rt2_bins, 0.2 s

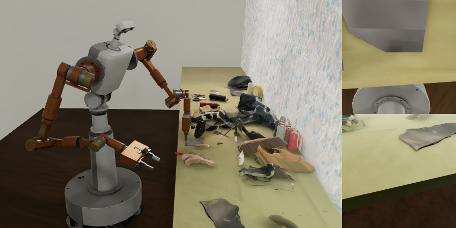R 433 -447 131, 95 3 -33, 3 -100 0, 84. L 436 74 57, 1 -1 -100, 21 -98 1, 81. Camera 967 -1676 873, -32 88 -34, 94 34 0

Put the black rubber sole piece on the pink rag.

0 128 128 128 128 128 128 0 127 129 126 128 128 128 10
